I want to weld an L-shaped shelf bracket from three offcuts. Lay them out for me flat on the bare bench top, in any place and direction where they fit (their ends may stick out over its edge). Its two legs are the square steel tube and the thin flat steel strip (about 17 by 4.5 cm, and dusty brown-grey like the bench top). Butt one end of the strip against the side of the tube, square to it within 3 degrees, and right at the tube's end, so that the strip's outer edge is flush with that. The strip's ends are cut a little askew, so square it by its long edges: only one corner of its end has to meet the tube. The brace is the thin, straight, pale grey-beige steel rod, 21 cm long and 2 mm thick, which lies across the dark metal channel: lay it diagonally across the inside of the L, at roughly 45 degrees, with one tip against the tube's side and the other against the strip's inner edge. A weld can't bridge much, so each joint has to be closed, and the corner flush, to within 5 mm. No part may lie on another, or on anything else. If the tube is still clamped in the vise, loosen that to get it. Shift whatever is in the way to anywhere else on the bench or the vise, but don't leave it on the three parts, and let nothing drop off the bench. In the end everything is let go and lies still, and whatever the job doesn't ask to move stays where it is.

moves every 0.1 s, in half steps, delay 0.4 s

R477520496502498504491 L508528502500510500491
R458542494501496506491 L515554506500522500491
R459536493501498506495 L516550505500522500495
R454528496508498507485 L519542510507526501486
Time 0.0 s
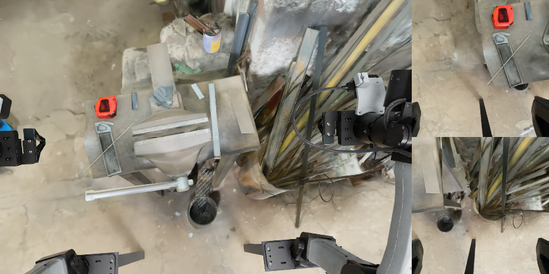C570 R581647312498588548600498507099 L405650302500589545600499503098

R453528501511500508486 L522538515512530500486
R441544496510498510492 L526552513512536500493
R455528502509502509500 L521536513509530500500
R455526504512502509486 L522536515512530500487
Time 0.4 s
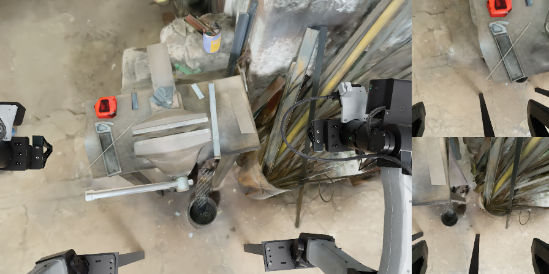C570 R575654311495589545600501510087 L406659302503591540600498496087

R451530506512502509486 L523540517512532500487
R439544501510500510492 L527556512509536500493
R456528503509502509500 L523540513509530500500
R455526506510504510486 L524538514511530499487
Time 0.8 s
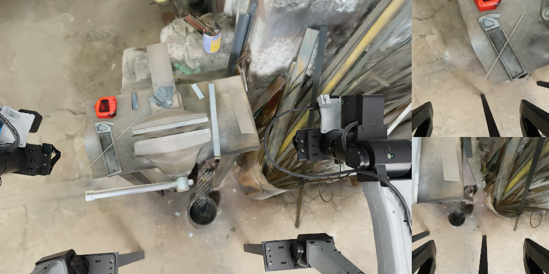C570 R567662309490589545599505513073 L409668303509591540599498483074

R452530508513504511486 L525542516511532499487
R439542501511500512493 L528556514508536498493
R455528504510502510500 L523542513508530498500
R453524510511504512486 L525544516508532498487
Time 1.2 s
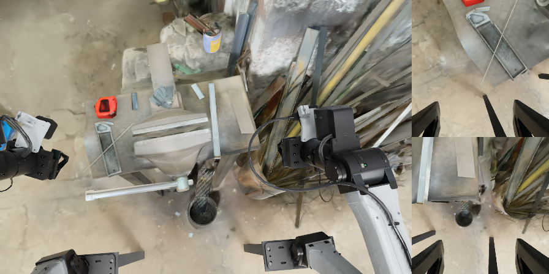C570 R558671307485588545598509516060 L411677303515591539595497470062

R448528510514504513486 L525552516508534498487
R437542502512502514492 L530564513505536497493
R453526505510502510500 L525550512504530498500
R452522513511504512486 L523540513505528497490
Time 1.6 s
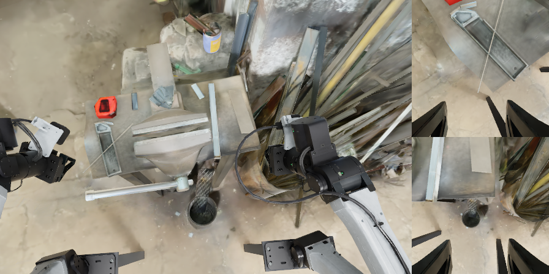C570 R550679305481587545598513518046 L414686304520590538591498458049

R447526515514504513486 L522536515508528498490
R435546506510502515492 L524548510505528497494
R451534506508502511500 L523540505503524496500
R449528512509504513487 L516520505504516495500
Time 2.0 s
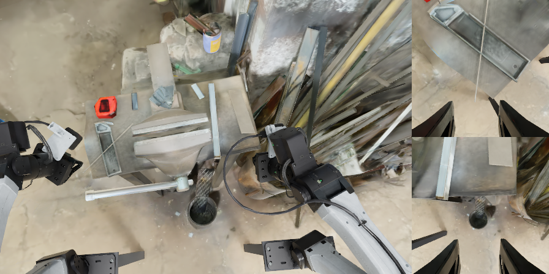C570 R542687304476586545597516520033 L417696305526590535584497445038

R447524515512504514487 L512502505504510495500
R441534509509502513493 L512498500504506495500
R450532509508502511500 L510500497502506495500
R465512515510504510500 L511500496500504496500
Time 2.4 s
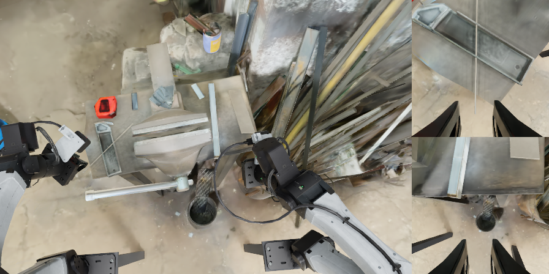C570 R534695302472584546595520522020 L419702306529590533578498437030

R467504516510504510490 L509500495
R471504514509504509490 L507500496
R473510508508502507500 L504500495
R479512507506502506500 L503500496
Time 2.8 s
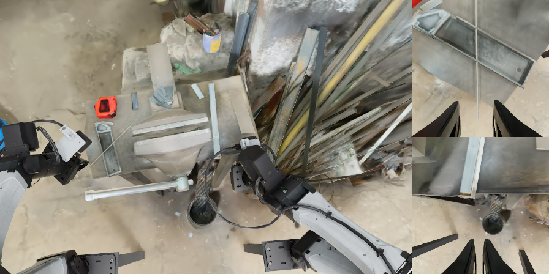C570 R526703301468583546594523524010 L419702307530589534576499435030

R482506508506502506500
R482504508506502506500
R481506506505502504500
R481508503505500504500
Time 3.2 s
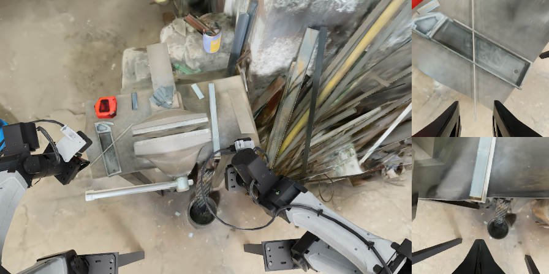C570 R523705302465581547593526524000 L420702307532588534575498434030

R487506505
R491500505
R492496507
R494496506
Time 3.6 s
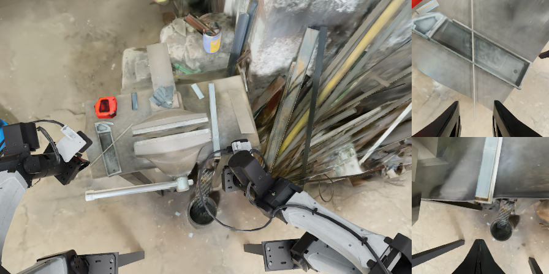C570 R520707302464580548593528525000 L420702307532588534575498434030

R496498505
R497498504
R497498504
hold
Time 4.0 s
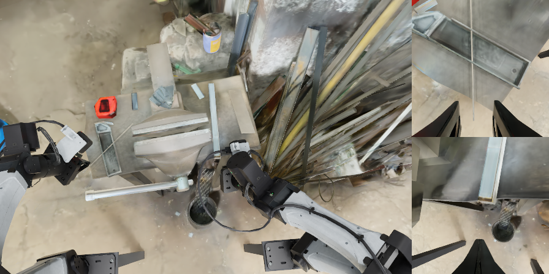C570 R519707302463579548593528525000 L420702307532588534575498434030

hold
hold
hold
R495518512 L503528510500500500492
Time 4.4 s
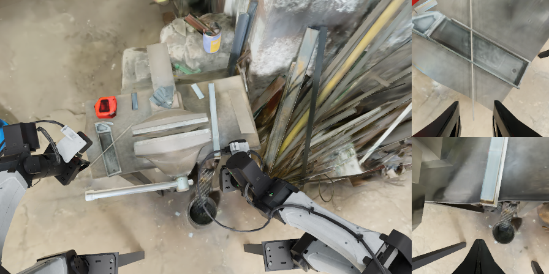C570 R519707302462579549592529525000 L420702307532589534575498434030

R489536522 L506556519500498500492
R491534521 L504556520
R488534525503498501500 L500562525
R485530531506496503500 L496560530506496503500
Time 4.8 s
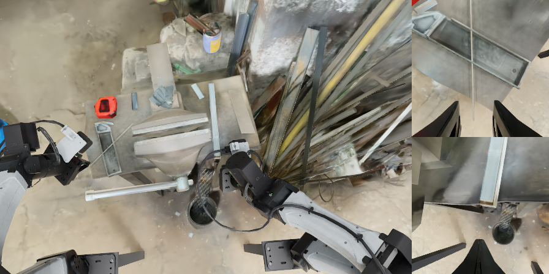C570 R519707302463578550593528525000 L420702307532589534575498434030

R486528537505496504500 L495554528506496503500
R492522539504496503500 L494544522505496502500
R489502542505496504500 L490520524506496503500
R487490546506496506500 L491510521506496503500
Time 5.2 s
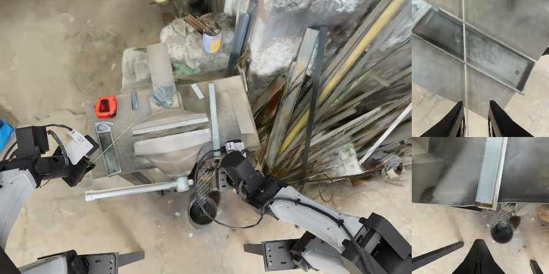C570 R517714304464580548593527524000 L422711307533589531574496433023

R482482551506496506500 L493506516504496503500
R482478555506496506500 L492508511
R485482547506494506500 L492510507
R487482543505494504500 L494510506
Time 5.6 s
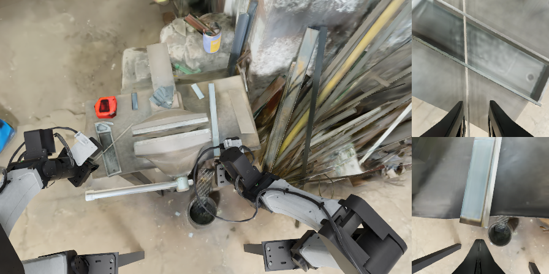C570 R517720309466581548594526524000 L422717308533589533574497433023

R494470526505496504500 L496508505
R501458518506498503500 L495504503
R514450529504498498514 L496502502
R526440543498496492511
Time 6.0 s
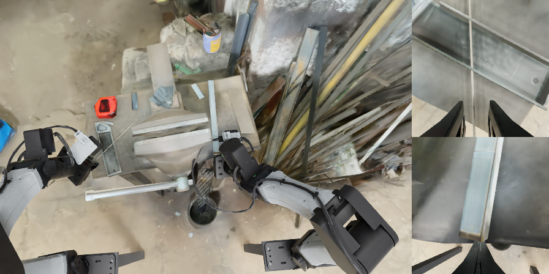C570 R516720314464580548593527524000 L422717309532588534575498434023

R536436565492496486525
R539442572488494482517
R540462556483490477509
R546484543476488472518
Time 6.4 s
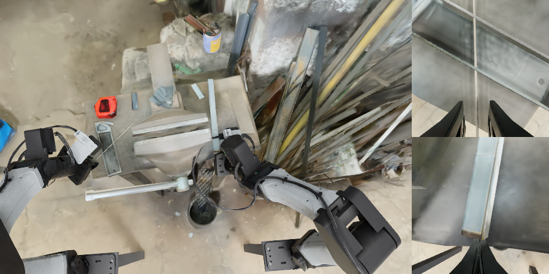C570 R517717316465581548593526524007 L421718310532589534575498434023

R551490538470488471518
R549484539472490474510
R547480540475490475519
R546482530476490477518
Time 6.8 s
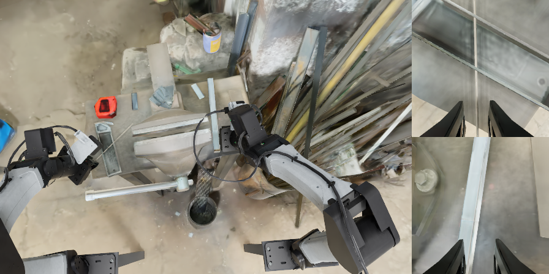C570 R522706331471582549595520522031 L421718310531589534575498434023

R542486523477490479510
R538490516479492482500
R531496503481494486500
R529496502483496486511
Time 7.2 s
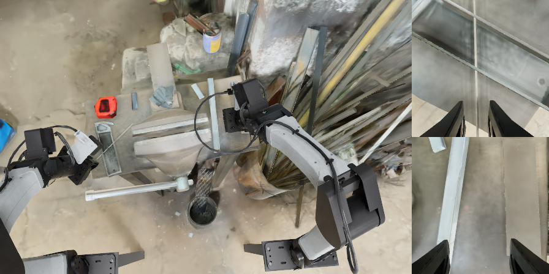C570 R528702341480589541597511523057 L421718310531589534575498434023

R527494503485496490511
R527492508488496491506
R525492509489498492500
R523492505489498492500
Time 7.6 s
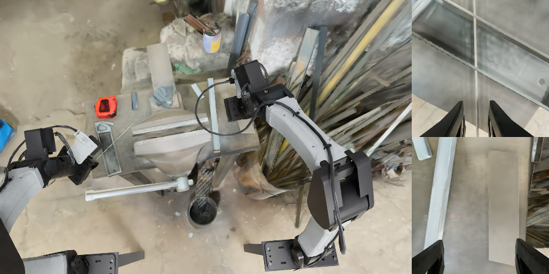C570 R531700346486593535597506525065 L421718310531589534575498434023

R521494505489498492500
R522494506489498492500
R521494505490498494500
R518496499493498495500
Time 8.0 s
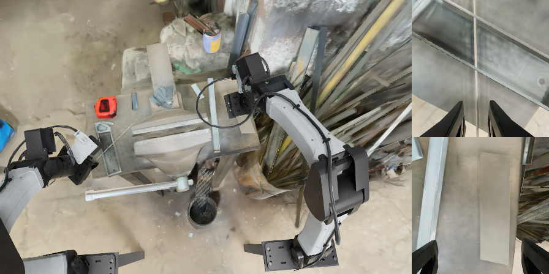C570 R533699349489594532597503525073 L421718310531589534575498434023

R517498493494498497500
R514498492494498497500
R512498493494498497500
R512498493495498498500
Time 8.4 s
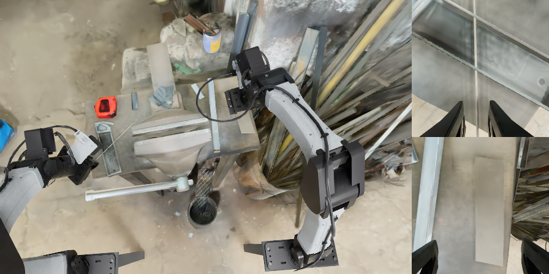C570 R534698351491595530597501525073 L421718310531589534575498434023

R510498497
R506500499
hold
hold
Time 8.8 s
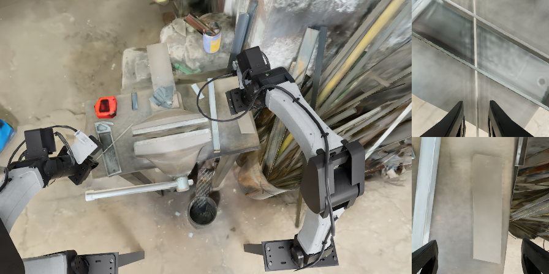C570 R535698350492596529597500526073 L421718310531589534575498434023

R496500500
hold
hold
R498524513500500500494 L500500500500500500489
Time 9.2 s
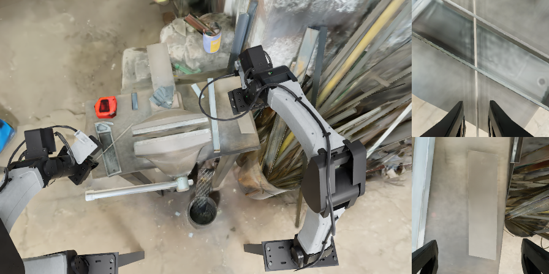C570 R537698350493596527597500526073 L421718310531589534575498434023

R496548523500502500494 L500500500500500500489
R498568533501502502486 L500500500500500500482
R500570537503504501489 L500500500500500500487
R500560534505504502494
R500550525505504502500
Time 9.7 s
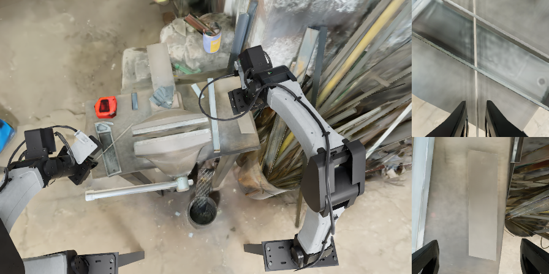C570 R537699350493596527597500526069 L421718310531589534575498434015

R500544516
R500540509
R503538505
R504536503
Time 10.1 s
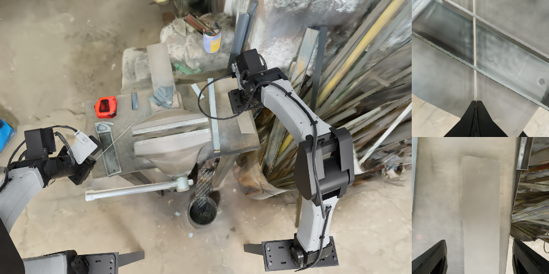C570 R536709355493596526597500525058 L421718310531589534575498434001

R504534500
R506530499
R505528497
R505530497
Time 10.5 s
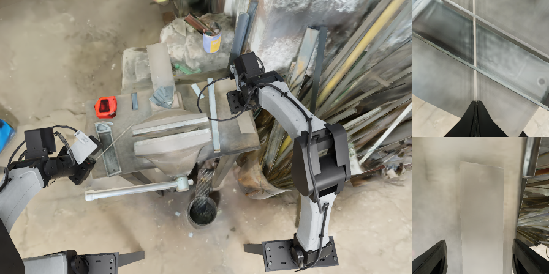C570 R536714357493596528597500525058 L421718310531589534575498434001

R504526495
R504524495
R506518494
R506516494
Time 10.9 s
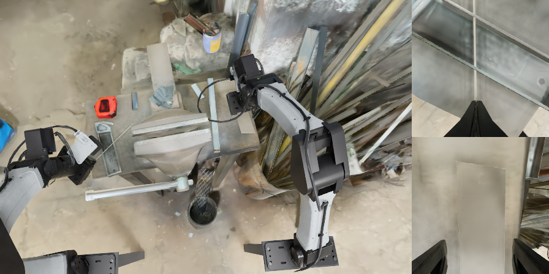C570 R536716357493596528597500525058 L421718310531589534575498434001

R505516493
R505516493
R505512493
R504506498
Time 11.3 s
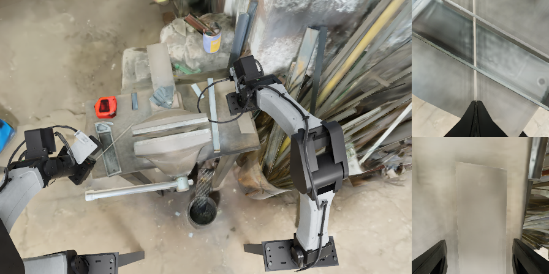C570 R535717358493596529597500525058 L421718310531589534575498434001

hold
hold
hold
hold
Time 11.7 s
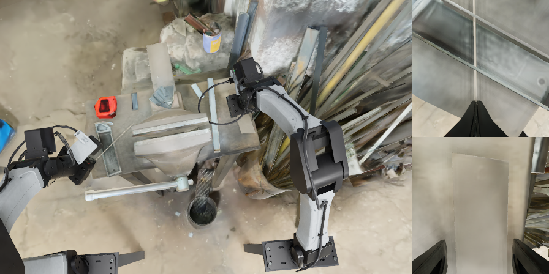C570 R536719356493596528597500525058 L421718310531589534575498434001

hold
R499500498500500500460
R499502498500500500460
R500502500500500500460
R499502498500500500460
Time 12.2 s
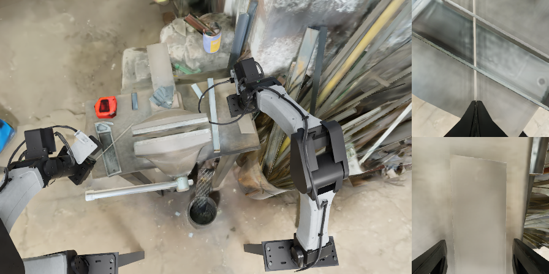C570 R536719357493596528597500524058 L421718310531589534575498434001

R499502498500500500460
hold
R500476500 L500470500
R499452498 L502442499
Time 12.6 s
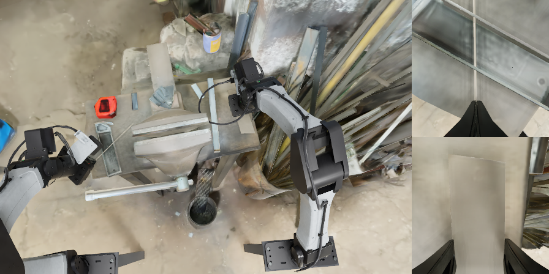C570 R536719357493596528597500524043 L421718310532589534575498434001

R500448488500486500490 L510414501503496496500
R501446481500476500490 L516400500503492494500
R499446482503472501490 L519418494501490493500
R498448480505468502490 L533428489497486486500
R498452480506464503490 L544432485495480482500
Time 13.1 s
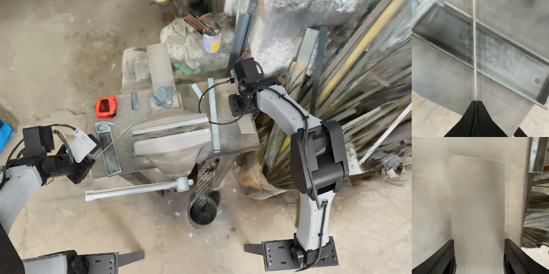C570 R536719356493596527597500524043 L421714310532589533576498435001

R497456479508462502490 L552420490497476479500
R498456488508468502490 L541432496501478481500
R494456489509468504490 L538428499501476481500
R493454492512466505490 L542430497500474479500
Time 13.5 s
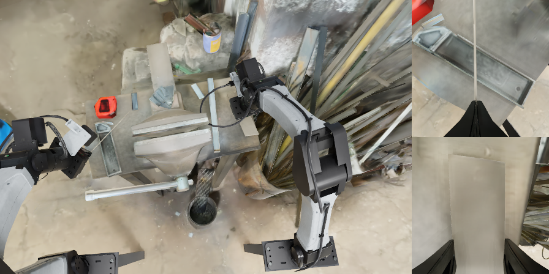C570 R537718353491597524594500534043 L424702311532587537579497438001

R494456485510462506490 L549416498502472478500
R493456492512468505490 L537428500504476482500
R493454495512468505490 L535428501504472482500
R492456493512466505490 L537430500501470481500
